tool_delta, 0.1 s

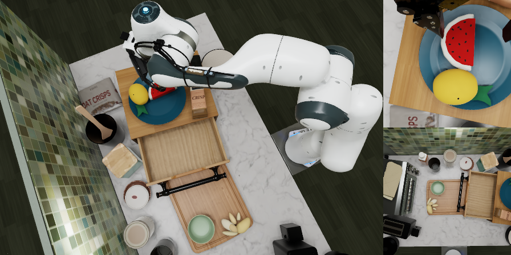R -128 878 394, -1 100 -3, 43 -3 -90, 89. Camera 1127, 1 97 23, 100 -1 0

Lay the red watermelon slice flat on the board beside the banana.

R500479508503503500499
